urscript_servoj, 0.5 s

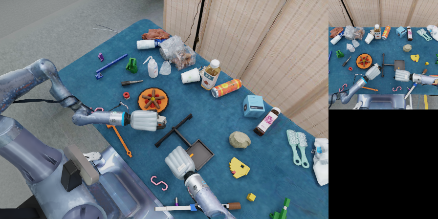R joints 60 -68 -14 -82 -122 57 -6, 322 -152 81, 1 0 -100, 3 100 0, 13, tips -6 98 110, -21 114 140, -24 79 88, -41 80 79, -57 83 66. L joints -40 -100 -7 -86 86 59 73, 390 50 72, 49 -8 -87, 40 -87 30, 53, tips 2 91 130, 19 134 151, 19 78 80, 37 82 73, 54 83 64. Camera 181 -221 850, 32 34 -89, 73 -68 0
servoj([1.0415, -1.1796, -0.2372, -1.4375, -2.1298, 0.9946, -0.1091]) # right
rq_move(219) # right
set_thumb([-0.006, 0.098, 0.110]) # right
set_index([-0.021, 0.114, 0.140]) # right
set_middle([-0.024, 0.079, 0.088]) # right
set_ring([-0.041, 0.080, 0.079]) # right
set_little([-0.057, 0.083, 0.066]) # right
servoj([-0.7020, -1.7480, -0.1257, -1.5058, 1.4991, 1.0239, 1.2748]) # left
rq_move(113) # left
set_thumb([0.002, 0.091, 0.130]) # left
set_index([0.019, 0.134, 0.151]) # left
set_middle([0.019, 0.078, 0.080]) # left
set_ring([0.037, 0.082, 0.073]) # left
set_little([0.054, 0.083, 0.064]) # left

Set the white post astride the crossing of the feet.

rq_move(255) # right
set_thumb([-0.006, 0.097, 0.110]) # right
servoj([-0.9206, -1.7391, -0.1093, -1.3661, 1.5745, 0.8983, 1.3252]) # left
rq_move(236) # left
set_thumb([0.002, 0.090, 0.131]) # left
